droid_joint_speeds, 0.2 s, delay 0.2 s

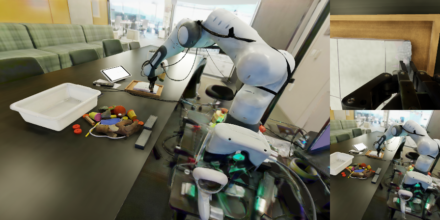R joints -36 66 -6 -73 -9 151 -40, 562 -524 38, 3 -24 -97, -15 96 -25, 9. Camera 197 566 560, 17 -84 -52, -95 -28 15

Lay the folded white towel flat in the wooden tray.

[0.04, 0.00, -0.04, 0.00, 0.03, -0.01, 0.01, 1.00]
